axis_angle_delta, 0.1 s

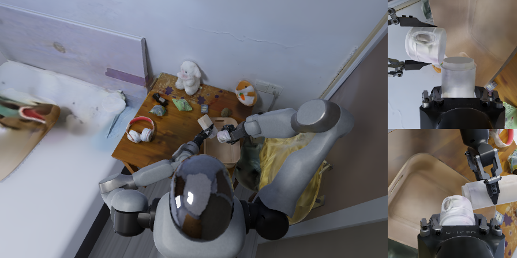R 471 -137 175, 30 37 -88, 79 41 45, 65. L 529 -55 175, 84 -45 -32, 2 60 -80, 66. Camera -113 9 1271, 50 2 -87, 2 -100 -1

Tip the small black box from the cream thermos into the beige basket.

right position: 0.0 -0.7 -1.0; rotation: -0.30 -0.32 0.90 1.7; gripper: 2.4
left position: -0.2 -0.7 -0.2; rotation: 0.72 -0.67 -0.16 5.7; gripper: 2.5
